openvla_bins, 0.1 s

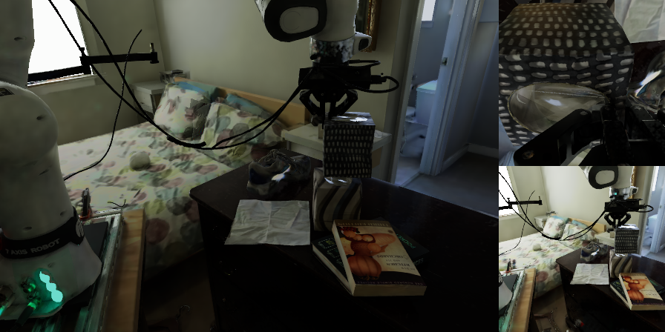R 189 -105 771, 11 73 67, -98 -4 21, 10. Camera 525, -6 -90 -44

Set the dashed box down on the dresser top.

134 124 135 129 135 132 1
